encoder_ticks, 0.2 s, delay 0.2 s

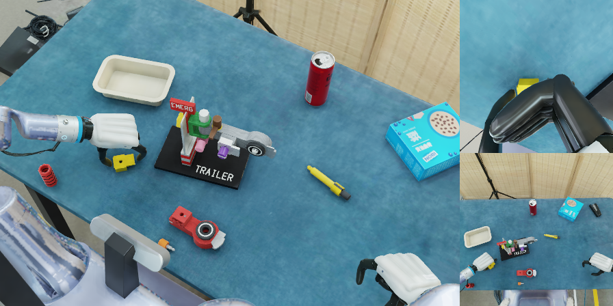R joints 40 -67 -26 -53 -115 83 49, 304 -316 131, -50 50 -71, 70 72 2, 51, tips -26 88 121, -43 127 141, -31 76 72, -48 78 65, -63 79 55. L joints -24 -81 -10 -63 -52 -48 -191, 336 300 16, -19 -19 -96, 72 -69 0, 58, tips 13 87 125, 31 132 142, 28 79 84, 44 75 72, 59 76 62. Camera -125 -304 1135, 46 31 -83, 55 -83 0
2506,1288,1748,1440,735,2995,2610,51,-26,88,121,-43,127,141,-31,76,72,-48,78,65,-63,79,55,1772,1131,1933,1327,1453,1507,-121,58,13,87,125,31,132,142,28,79,84,44,75,72,59,76,62

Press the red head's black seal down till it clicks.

2506,1288,1748,1440,735,2995,2610,59,-26,89,121,-43,127,141,-31,76,72,-48,78,65,-63,79,55,1771,1166,1928,1283,1447,1520,-119,67,13,87,125,31,132,142,28,79,84,44,75,72,59,76,62
